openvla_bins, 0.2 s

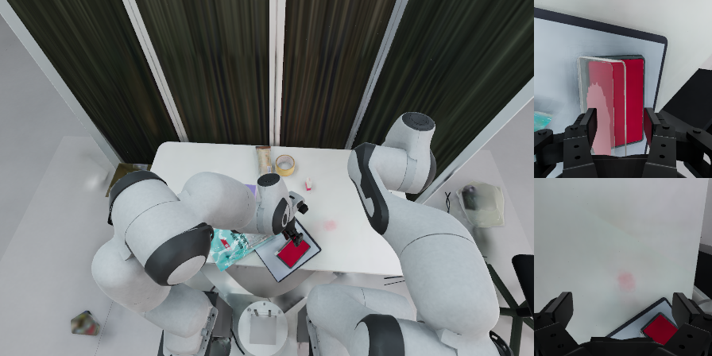R 341 38 916, 2 50 86, -3 86 -50, 85. L 92 229 1067, 27 69 68, 65 39 -65, 42. Camera 1120, -1 -50 -87

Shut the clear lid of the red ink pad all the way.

128 128 128 128 128 128 255 131 131 128 128 128 128 125
